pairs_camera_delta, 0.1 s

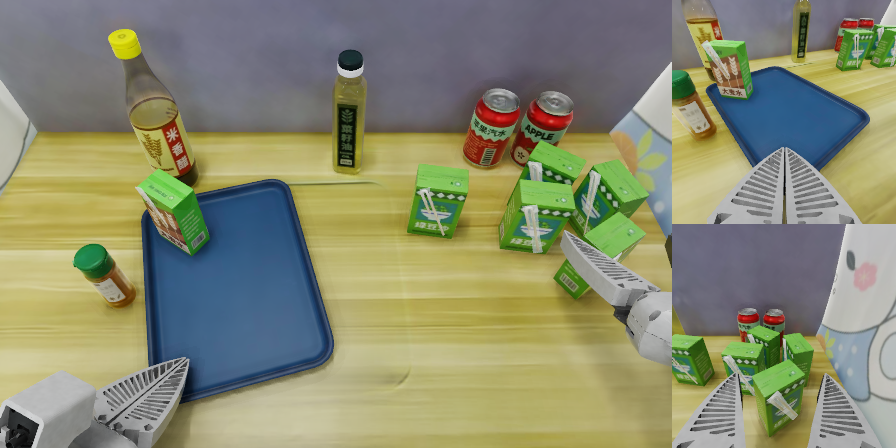R 326 23 542, 3 -48 88, 100 2 -2, 109. L -179 167 538, 32 -25 91, 91 34 -23, 0. Camera 556, 0 -58 -82

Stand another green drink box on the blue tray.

R: position x=-3 y=-2 z=+23 rotation rx=-1.5 ry=-0.7 rz=-0.1 grip=+1 | L: position x=-1 y=+3 z=+1 rotation rx=-0.5 ry=-0.1 rz=-0.1
